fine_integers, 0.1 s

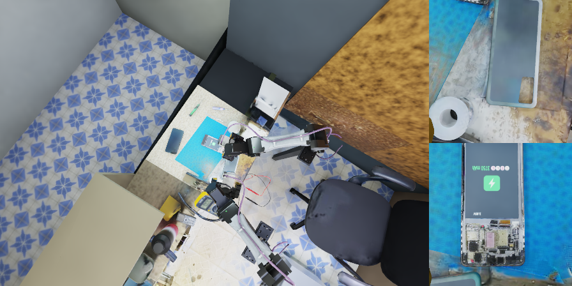R 416 -34 83, 50 6 -87, 18 -98 3, 89. L 323 132 119, 19 -50 -85, -93 -37 0, 93. Camera 389 137 1120, 9 -14 -99, -84 -54 0
41629,-3449,8332,-30076,-2804,-8075,8872,32282,13216,11861,22717,-15471,6554,9300

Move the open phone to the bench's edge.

42198,-2483,10946,-29456,-2617,-9023,8986,31989,11961,10922,21801,-16016,6586,9300
